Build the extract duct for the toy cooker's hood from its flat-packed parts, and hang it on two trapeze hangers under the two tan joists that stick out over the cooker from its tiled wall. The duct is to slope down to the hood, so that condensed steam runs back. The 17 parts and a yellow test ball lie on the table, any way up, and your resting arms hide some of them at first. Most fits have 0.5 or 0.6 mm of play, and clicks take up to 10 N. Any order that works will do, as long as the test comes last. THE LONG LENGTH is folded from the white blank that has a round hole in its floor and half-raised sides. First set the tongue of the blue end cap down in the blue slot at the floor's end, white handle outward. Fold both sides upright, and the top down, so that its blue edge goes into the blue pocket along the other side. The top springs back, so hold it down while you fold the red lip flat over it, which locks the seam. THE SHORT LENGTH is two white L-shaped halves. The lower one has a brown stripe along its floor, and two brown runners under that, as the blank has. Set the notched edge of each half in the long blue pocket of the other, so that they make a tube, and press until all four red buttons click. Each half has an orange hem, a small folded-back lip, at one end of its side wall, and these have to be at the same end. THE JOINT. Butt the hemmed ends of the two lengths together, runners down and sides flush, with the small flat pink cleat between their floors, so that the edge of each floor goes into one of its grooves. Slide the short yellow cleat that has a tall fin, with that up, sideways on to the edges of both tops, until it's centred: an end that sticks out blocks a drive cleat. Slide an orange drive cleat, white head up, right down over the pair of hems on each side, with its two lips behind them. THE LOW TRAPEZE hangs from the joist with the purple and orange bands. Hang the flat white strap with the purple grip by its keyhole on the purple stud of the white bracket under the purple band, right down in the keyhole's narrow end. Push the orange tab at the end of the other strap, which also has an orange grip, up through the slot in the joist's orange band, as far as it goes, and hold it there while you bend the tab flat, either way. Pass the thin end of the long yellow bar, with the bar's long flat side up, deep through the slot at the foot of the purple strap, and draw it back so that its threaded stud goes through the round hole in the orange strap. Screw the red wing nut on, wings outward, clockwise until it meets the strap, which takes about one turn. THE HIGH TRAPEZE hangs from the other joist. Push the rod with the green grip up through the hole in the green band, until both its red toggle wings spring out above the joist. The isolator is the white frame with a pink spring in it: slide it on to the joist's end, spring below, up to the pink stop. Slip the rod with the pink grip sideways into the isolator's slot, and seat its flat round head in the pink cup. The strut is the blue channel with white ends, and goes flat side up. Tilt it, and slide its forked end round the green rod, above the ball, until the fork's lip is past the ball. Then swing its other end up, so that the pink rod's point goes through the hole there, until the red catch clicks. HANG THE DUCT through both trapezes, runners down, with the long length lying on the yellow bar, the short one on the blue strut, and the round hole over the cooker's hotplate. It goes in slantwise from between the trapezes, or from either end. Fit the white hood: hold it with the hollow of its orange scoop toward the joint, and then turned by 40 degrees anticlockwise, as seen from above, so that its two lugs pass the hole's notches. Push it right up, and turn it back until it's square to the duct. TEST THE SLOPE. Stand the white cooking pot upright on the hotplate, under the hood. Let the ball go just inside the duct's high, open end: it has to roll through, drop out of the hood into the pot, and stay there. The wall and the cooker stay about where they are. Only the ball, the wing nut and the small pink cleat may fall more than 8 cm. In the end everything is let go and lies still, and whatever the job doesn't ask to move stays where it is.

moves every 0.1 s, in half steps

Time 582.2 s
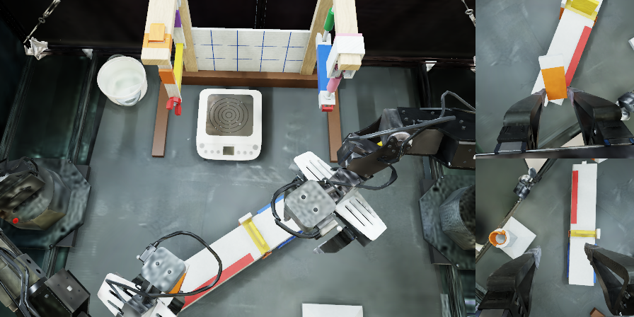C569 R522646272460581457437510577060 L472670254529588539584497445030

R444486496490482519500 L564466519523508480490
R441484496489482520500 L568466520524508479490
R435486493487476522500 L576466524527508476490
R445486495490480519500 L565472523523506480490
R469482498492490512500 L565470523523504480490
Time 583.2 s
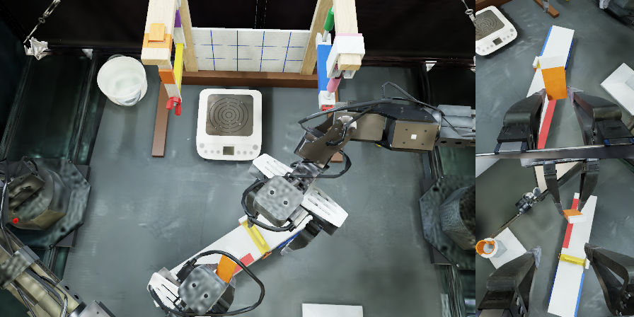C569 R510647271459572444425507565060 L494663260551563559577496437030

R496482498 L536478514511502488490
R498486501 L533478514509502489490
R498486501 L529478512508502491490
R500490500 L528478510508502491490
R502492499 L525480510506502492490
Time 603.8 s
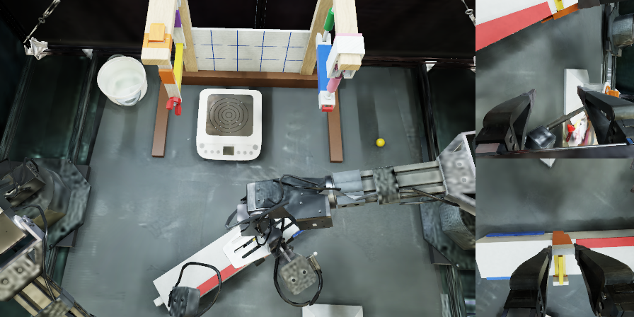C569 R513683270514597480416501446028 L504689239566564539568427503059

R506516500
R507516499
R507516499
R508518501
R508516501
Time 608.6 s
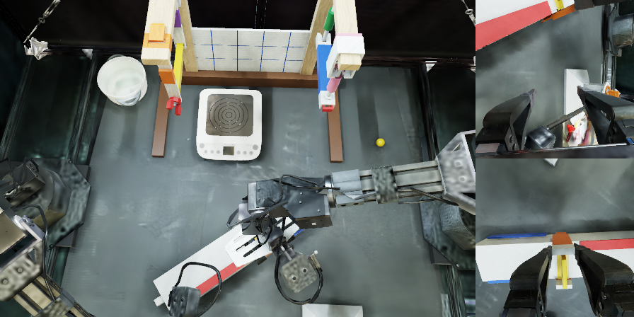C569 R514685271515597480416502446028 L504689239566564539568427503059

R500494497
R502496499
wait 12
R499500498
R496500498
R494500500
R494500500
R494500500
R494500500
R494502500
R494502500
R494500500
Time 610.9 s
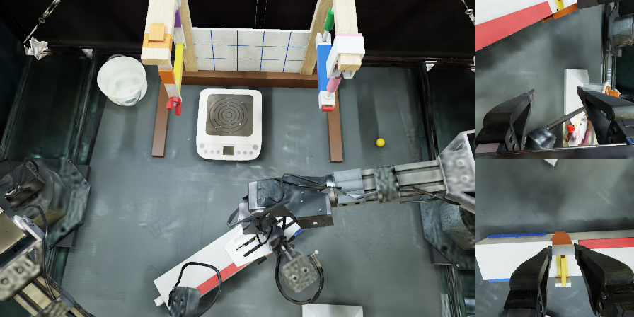C569 R514684271515597480416501446028 L504689239566564539568427503059

R497504500
R500506500
R500506500
hold
hold
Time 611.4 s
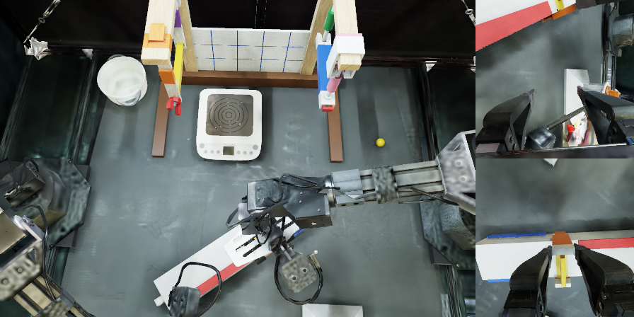C569 R514684271515597480416502446028 L504689239566564539568427503059

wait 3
R497502500
R500504500
R500506500
hold
R501506502
R501506502
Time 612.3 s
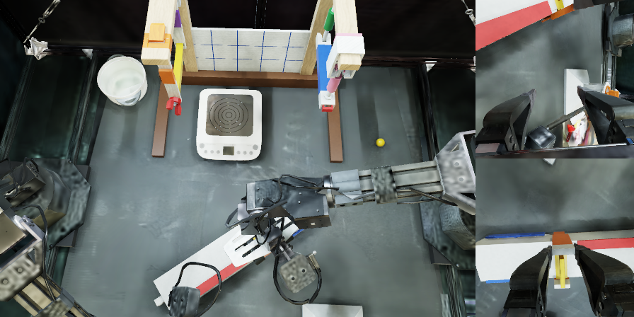C569 R514685271515597480416501446028 L504689239566564539568427503059

R503506500
R503506500
R503504500
R504504502
R504506502
R503504500
R504504502
R504504502
hold
R504502502
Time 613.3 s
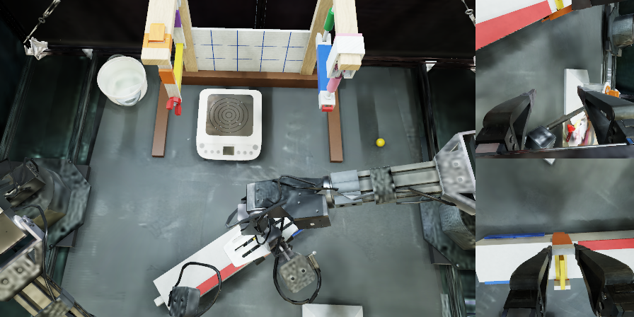C569 R514686271515597480416501446028 L504689239566564539568427503059

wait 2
R501504502
R502512499
R500516500
R499514498
R499516498
R499516498503500500490
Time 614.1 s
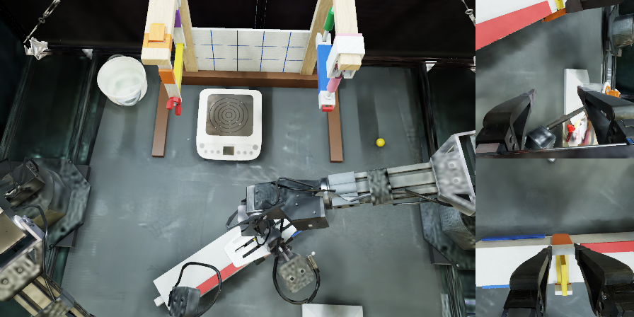C569 R514689271515597480416502446028 L504689239566564539568427503059

R499516498
R500516497
R500516500500500503490
R500518503
R501516502
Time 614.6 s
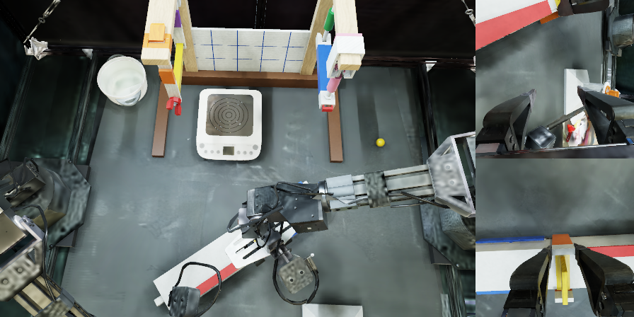C569 R514692271514597481416502446028 L504689239566564539568427503059

R500514500497500500490
R499510498
R499506498500500500490
R499504498
R499504498
R498504501
R500504500
R500504500
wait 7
R500504500
hold
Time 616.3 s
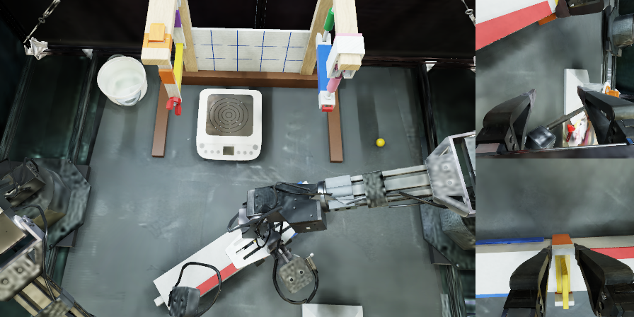C569 R514693271514597480416501446028 L504689239566564539568427503059

R500504500500500500514
R498502501500500500512
R498504501502500499509
R503504503
R504504502
R504504505
R503504503
R503504503
R503504503
R503504503
R503504503
R503504503
R503504503
R503504503
R503504503
R501504502
R503504500
R503502503
R503504503
R503504503
R499478508 L516474491495506491500
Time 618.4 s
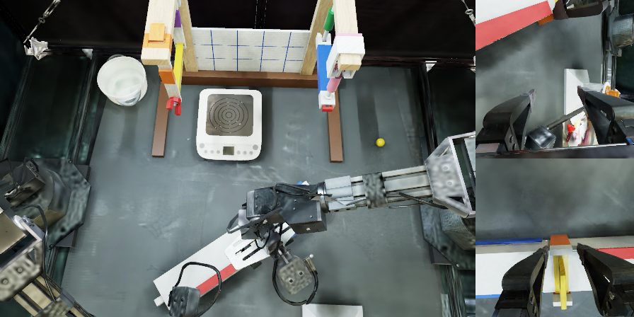C569 R514693271514597480416501445039 L505689239567564539568427502059

R495450515 L531448484490512482500
R489428518 L546428473484518472500
R482414521 L552424471481522469500
R482408521500504506500 L548428466481526469500
R482404519499502508500 L542430463482530470500
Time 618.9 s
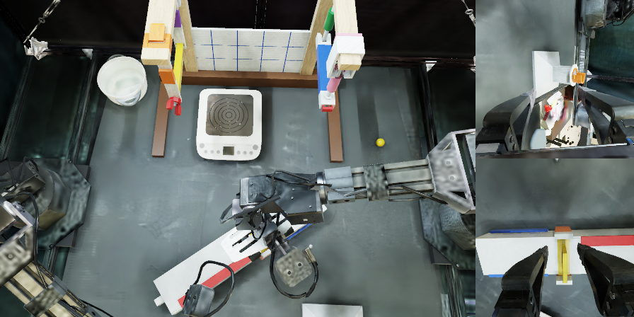C569 R513683274518596481417505445039 L514676232583552520553415503059

R500422516499502508500 L534430457484534472500
R516440512499502508500 L527434452485536476500
R532458512501502507500 L515436447487538479500
R543472510 L508438445487540482500
R546478510500502506506 L497446444490542485500
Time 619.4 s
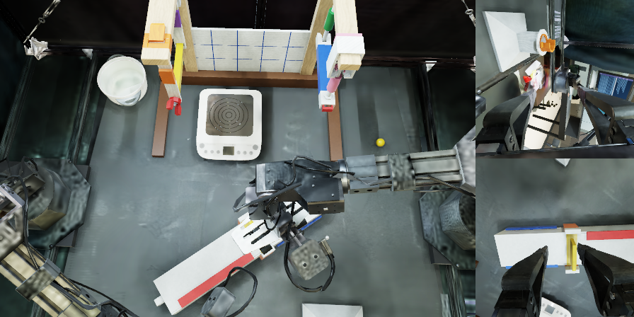C569 R519676276517597481416504445041 L519664220592538490539408501059

R546480510500502506506 L487454445491544489500
R546482510498506504505 L477464446495546494500
R546480507498508504500 L470470447499546496500
R546476507500514503500 L459486453504544502500
R545474506501520504500 L451496455508544506500
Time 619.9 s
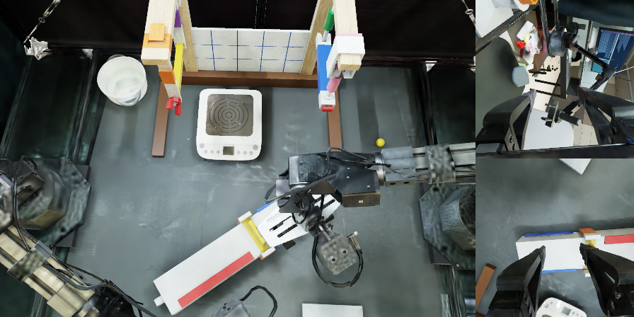C569 R528675277516597480414503449046 L514659209585535461535407492059

R546472505501530504508 L446508465511542509500
R547470502501536504508 L444516475515540511500
R544468502500542503509 L441530490523536514500
R541466501500544503506 L438536499524534516500
R540468500501546502505 L440544513529530518500
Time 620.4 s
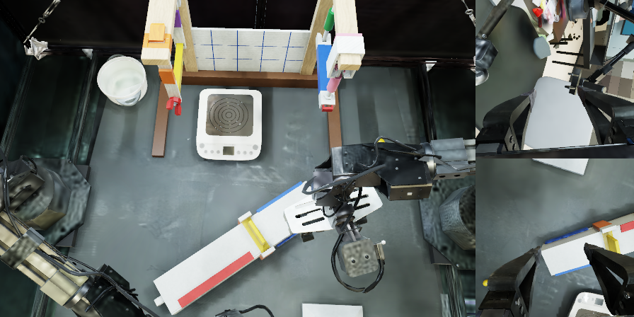C569 R538670278510597478404504474058 L502664203565549443539413470059

R538466498501546502500 L440546523531526518500
R538470498501544502500 L449550539537520518500
R538470498500544503500 L451550548540518516500
R523478502500528503500 L471532536526510509500
R523480499500528503500 L474530544526506509500
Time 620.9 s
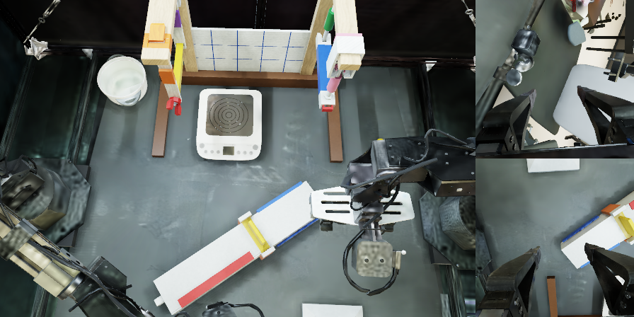C569 R547664278503598478400504505060 L490675209549570448543429444059

R527478500501536502500 L474536555532504509500
R521482500500528500500 L480530544525504507500
R521480500501528502500 L484528551528502508500
R528478499500536500500 L481530564533500508500
R521482497501526502500 L486520552525500505500
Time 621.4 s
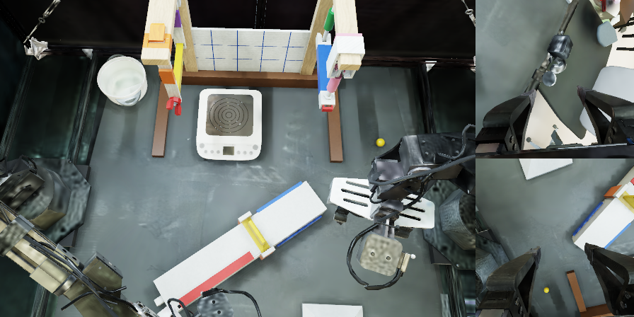C569 R552660278497598479405503532060 L485682221542584466544448427059

R520482499501528502500 L489518557527498503500
R523480496500534500500 L490520567532496504500
R523474493500540500500 L493516583538494501500
R523476496502542499500 L495516589541492501500
R519476494503542500500 L498506586540492497500
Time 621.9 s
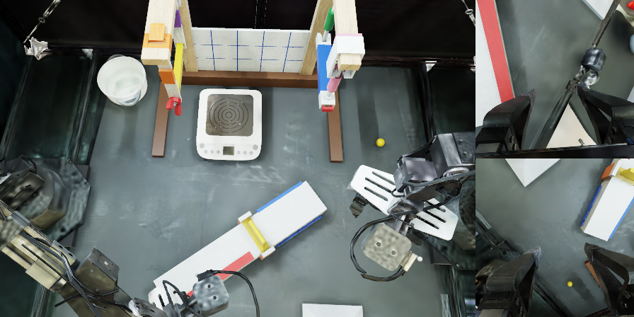C569 R557655278491598483419503558060 L483686236541590490547469417059

R517476496503542500500 L501502584539492496500
R515474493501542502500 L504496584537492494500
R513476494502542499500 L508488586540490491500
R510474494501542502500 L511480586540488489500
R506472495501540502500 L514474586541488486500
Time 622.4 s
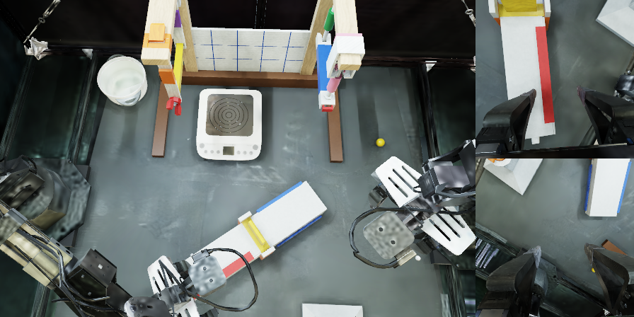C569 R562651277488599488444503583060 L485684254547586520552491415059

R502478496503526503500 L509482556528492489500
R499476496503526503500 L513482552522492489500
R500470494501534504500 L522478555521492487500
R500464494501540504500 L530484559516494491500
R502462493501540504500 L536492554507496496500
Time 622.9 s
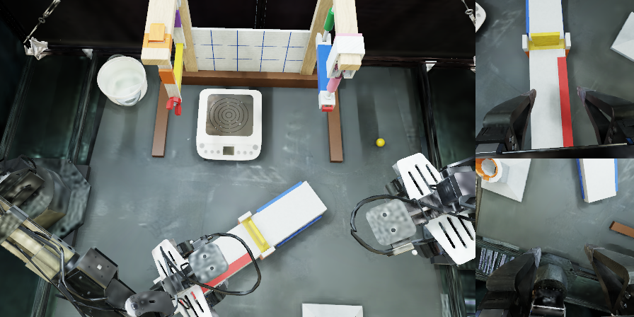C569 R564647276486599493468502595060 L490680265552578534555500416059

R502464493503542503500 L539498548
R502464493503542503500 L540498542
R496474495501526504500 L528500526
R496476498501522504500 L526502520
R496474498501526504500 L524504519
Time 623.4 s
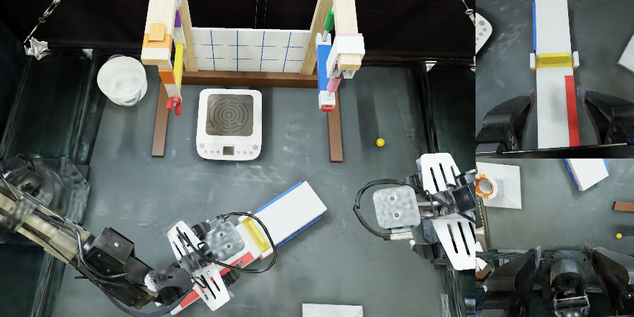C569 R566643276486599499494500600060 L496679273552578535555500417059

R496474495501526504500 L526506520
R496480495501516504500 L519504515
R493484495501506504500 L516504512
R490486498 L516502510
R492488499 L517504514
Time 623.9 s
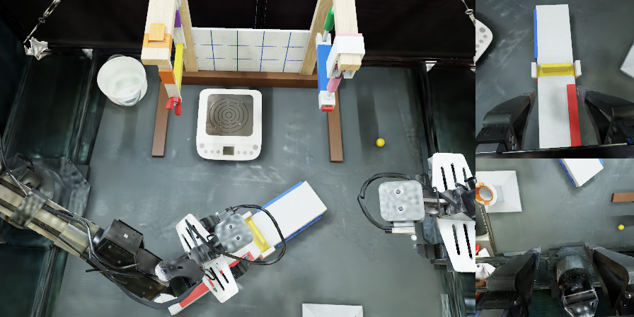C569 R567641275485599501503500600060 L499679275553578535555500416059

R489490499 L516504515
R490490498 L517504514
R493492498 L516504512
R494496500 L511504506
R496498498 L507504505
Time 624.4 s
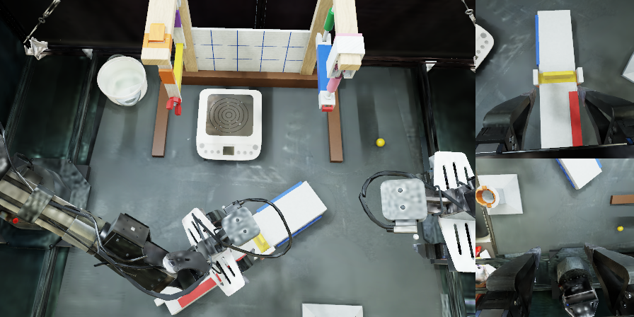C569 R566640275484599501503500600060 L502679278553577535555500417059

L504502499
L503506500
L504506502
L503506500
hold
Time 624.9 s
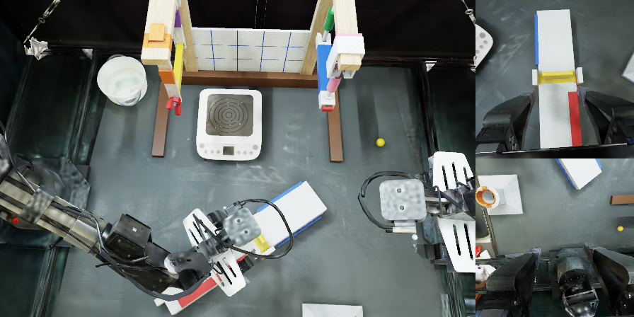C569 R565640275484599501503500600060 L502679278552578535555500417059

hold
hold
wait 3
L512512505
L526522512503500500500
L532526515
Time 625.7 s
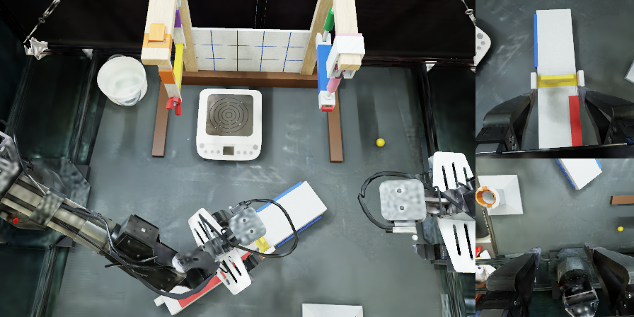C569 R565640275484599501503500600060 L505682279552578536556502417059

L529522512
L525518510500502497500
L515510505
L514508504
L513508502
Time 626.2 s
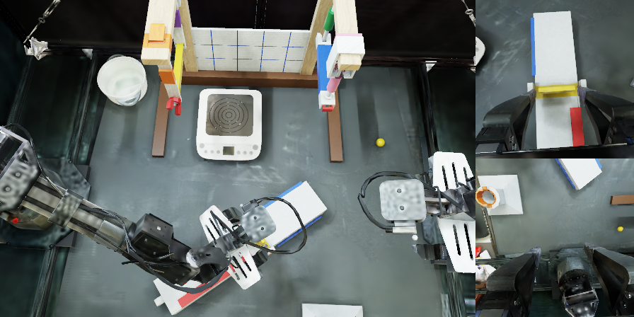C569 R565640275484599501503500600060 L509686281552577536554502416059

L512510505
L512510505
L512508505
L511506504
L507502502
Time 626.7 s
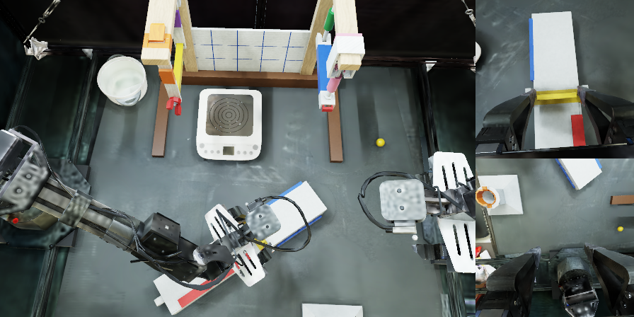C569 R565640275484599501503500600060 L511688282552577536554502416059

L504500502
hold
hold
hold
hold
hold
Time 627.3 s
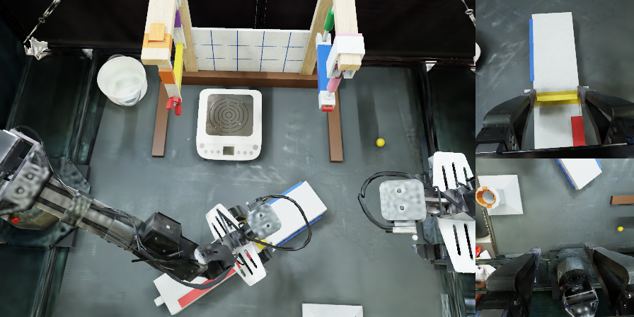C569 R565640275484599501503500600060 L511688282553577536555502416059

hold
hold
L500500500500500500478
L499500496500502500478
L500500500500500500487
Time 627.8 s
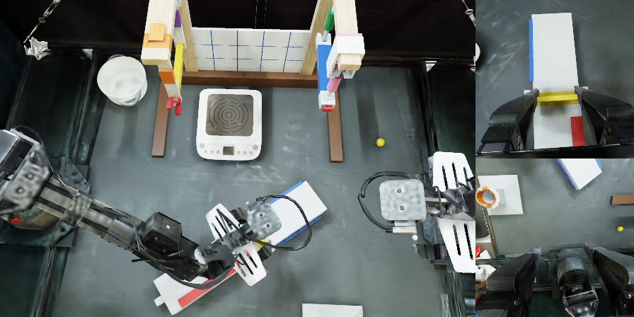C569 R565640275484599501503500600060 L511688282553577536555501416051

L498500501500500500487
L499500498500500500487
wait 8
L500472500
L497446503
L492422507500516500490
L489410509500530497490
L485408519499538496490
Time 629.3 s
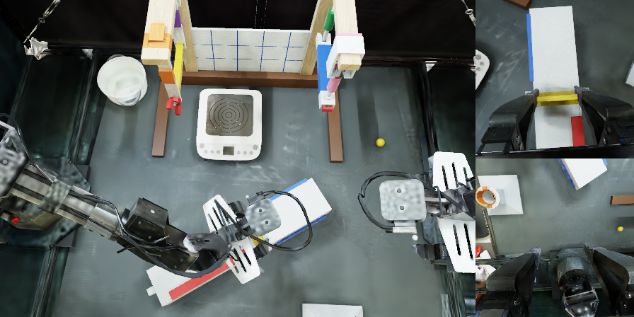C569 R565640275484599501503500600060 L510678283556578530544503410050

L478416527497540497490
L477420528497542497490
L477420525497540497490
L482422521497540497490
L486424520496540498490
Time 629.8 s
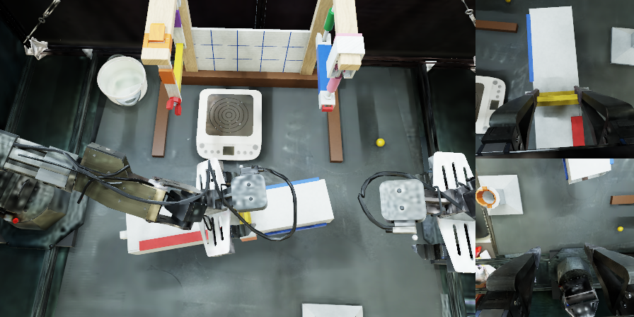C569 R565640275484599501503500600060 L505661287562578510510504401050

L500424518496540498490
L513420518495540497490
L533412514493540495490
L547410512493540495490
L562414510493540495490
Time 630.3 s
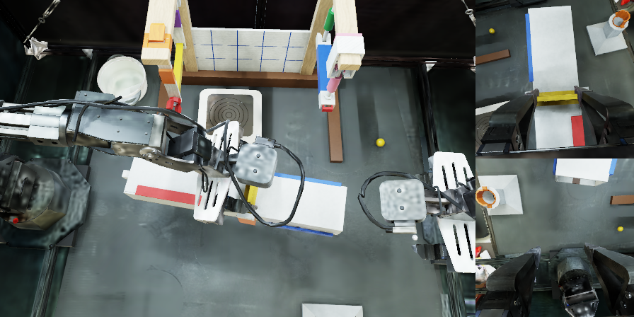C569 R565640275484599501503500600060 L509646291561578488475505403051

L569422509493540498490
L568430508494536500490
L563436506496532498490
L554444504495528497490
L548448503496526495490
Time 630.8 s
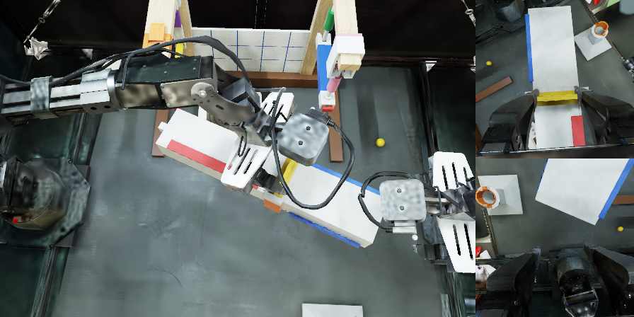C569 R565640275484599501503500600060 L522634293555579472451503413051

L544450504496522495490
L542452503497522497490
L540450503496522495490
L538452504498524494490
L525464502498516494490
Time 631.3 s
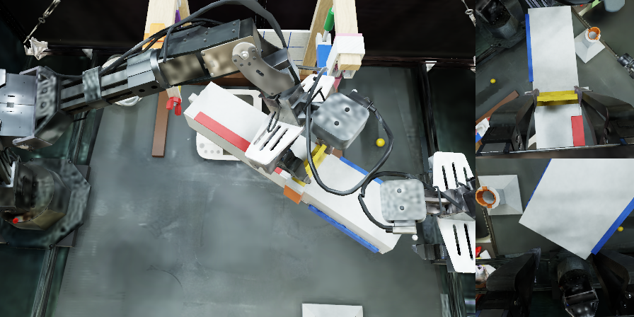C569 R565640275484599501503500600060 L530627294549579463438502422051

L511476501496508495490
L505482496496504495490
L505484496498502494490
L503482497498502494490
L503484497498502494490
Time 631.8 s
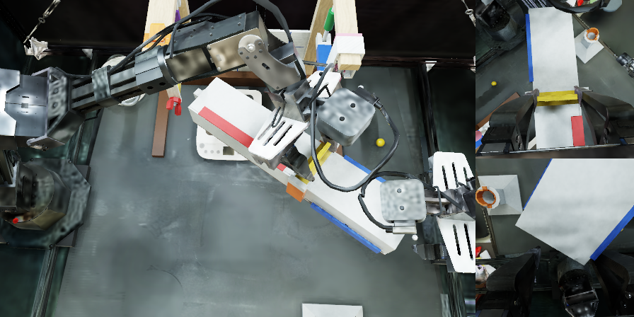C569 R565640275484599501503500600060 L531625294548579462436502423051

L502488499
L502492499
L500492500
L500494500
L500494500
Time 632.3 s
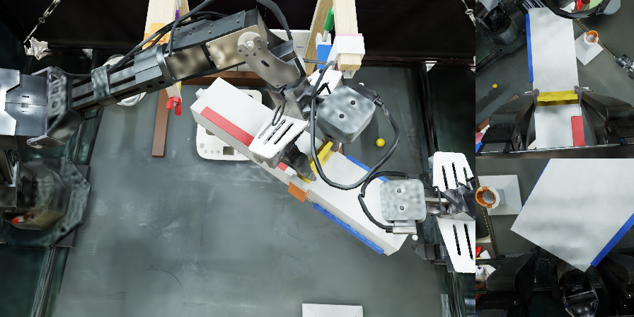C569 R565640275484599501503500600060 L531624294549578461436503423051

L499496498
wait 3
L493498517500502503490
L489498533500504503490
L488502550500504503490
L489510557498504504490
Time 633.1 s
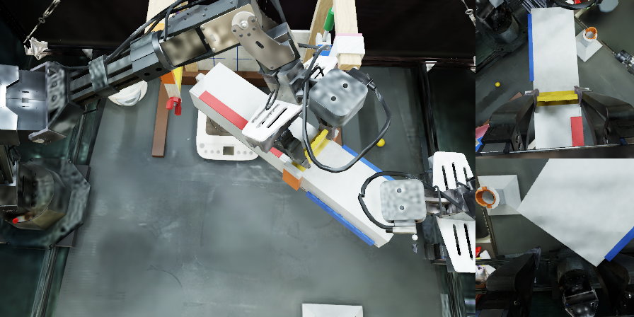C569 R565640275484599501503499600060 L529622299548578460433503426051

L490512556498504507490
L491512553498506507490
L489514552500500506490
L488514553501496504490
L486512552501492504490
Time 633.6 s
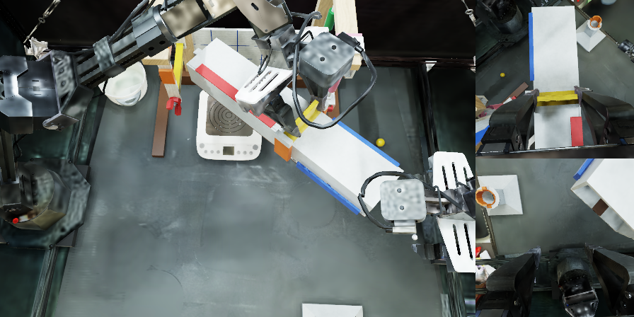C569 R565639275484599501503499600060 L527623311546579460433502426051

L481510548500490506490
L485508532500494506490
L485502529503492503490
L487502527503490503490
L488500529501488502490
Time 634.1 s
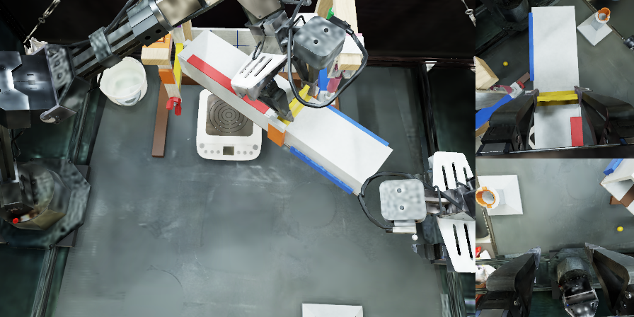C569 R565640275484599501503499600060 L525625318546580462437500423051

L490500525501490502490
L491498521501490502490
L493500517500490503490
L493500517498490501490
L493502519498490501490
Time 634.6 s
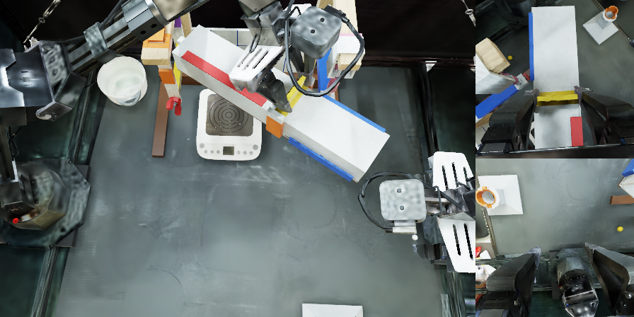C569 R565640275484599501503500600060 L524625323548581466441501419051

L491500521501488502490
L492500518500488503490
L494498511498492501490
L494500505
L494500502
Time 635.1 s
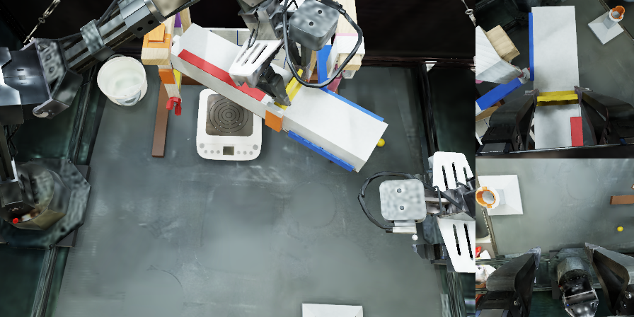C569 R565640275484599501503500600060 L523625326549581468445501416051

L494498500
L496498501
L494498500
hold
hold
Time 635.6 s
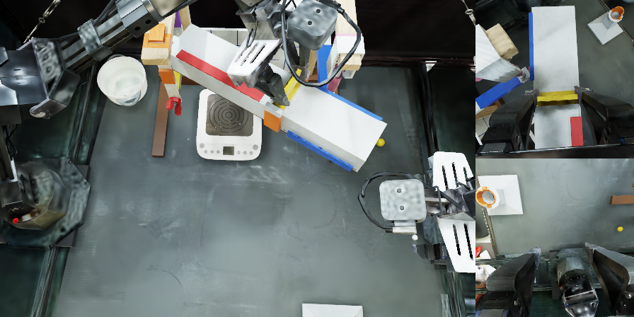C569 R565640275484599501503500600060 L523625326549581468446500416051

hold
hold
hold
L491498508503494500490
L482496516503490500490
L476496518503488500490
